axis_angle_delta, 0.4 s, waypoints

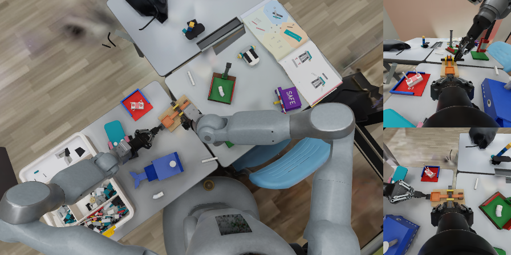R 475 94 46, 36 28 -89, 61 -79 -1, 28. L 436 203 34, 51 -68 -54, -80 -60 0, 0. Camera 257 85 1165, 14 -2 -99, -10 -100 0

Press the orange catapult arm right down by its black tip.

right position: -2.2 -1.0 4.0; rotation: 0.05 -0.84 -0.54 0.6; gripper: 2.8
left position: 0.0 -0.2 2.4; rotation: 0.82 0.57 0.05 5.4; gripper: 1.3
